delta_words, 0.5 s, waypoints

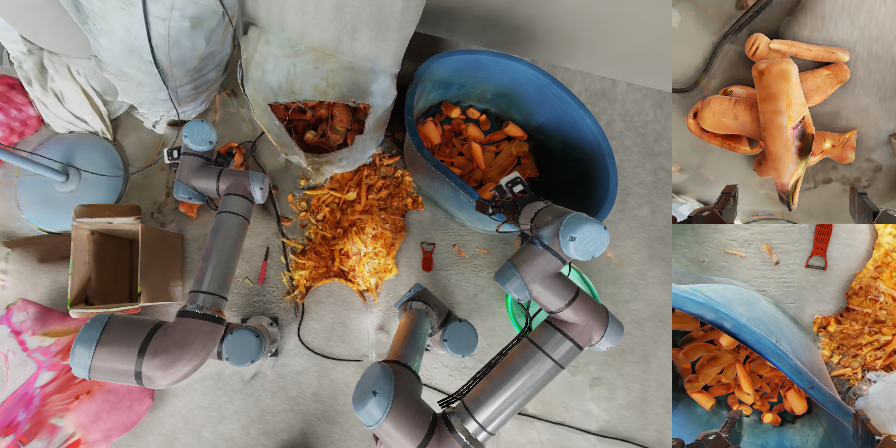R 438 797 247, 0 86 50, -100 2 -4, 88. L -419 975 412, -35 93 14, -36 0 -93, 88. Camera 1234, 2 98 22, 100 -2 0

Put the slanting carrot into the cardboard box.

L left 6 down 10 away 11 ccw 4
